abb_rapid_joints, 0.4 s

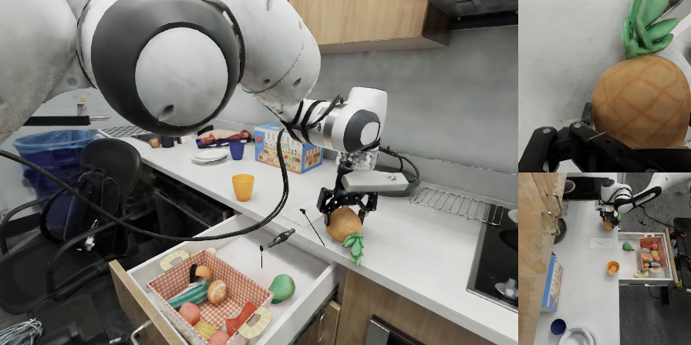R joints -18 50 16 -72 -12 118 -53, 737 -80 236, -3 4 -100, -79 61 4, 88. Camera 175 -341 616, 65 67 -37, 72 -70 0
MoveAbsJ [-18.1,49.6,16.4,-72.5,-12.3,118.4,-53.1], vmax, fine, tool0;
g_MoveTo 88.4;

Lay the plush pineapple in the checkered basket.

MoveAbsJ [-17.3,49.8,15.6,-72.9,-14.2,120.5,-52.4], vmax, fine, tool0;
g_MoveTo 48.5;
